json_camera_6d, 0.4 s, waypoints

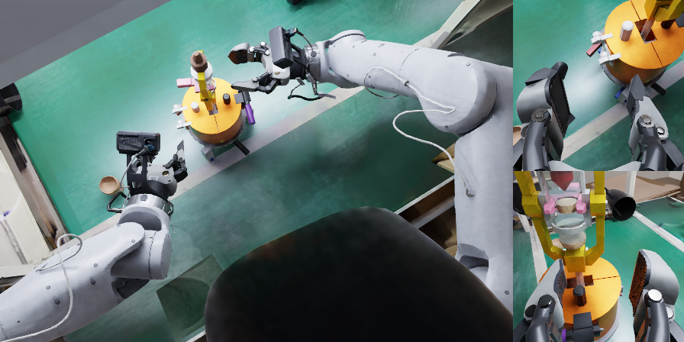R -47 -206 813, -99 10 -3, -11 -97 20, 62. L -181 -50 796, 4 -75 66, 100 4 -1, 51. Camera 1037, 0 -19 -98
{"right": {"position": [-0.047, -0.206, 0.813], "rotation": [0.005, -0.199, -0.980, -0.106, -0.975, 0.198], "gripper": 0.062}, "left": {"position": [-0.181, -0.050, 0.796], "rotation": [0.022, -0.660, -0.751, 0.999, 0.042, -0.008], "gripper": 0.051}}

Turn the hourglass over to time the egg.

{"right": {"position": [-0.028, -0.209, 0.812], "rotation": [-0.006, -0.197, -0.980, -0.118, -0.973, 0.196], "gripper": 0.062}, "left": {"position": [-0.181, -0.051, 0.796], "rotation": [0.022, -0.661, -0.750, 0.999, 0.042, -0.008], "gripper": 0.050}}
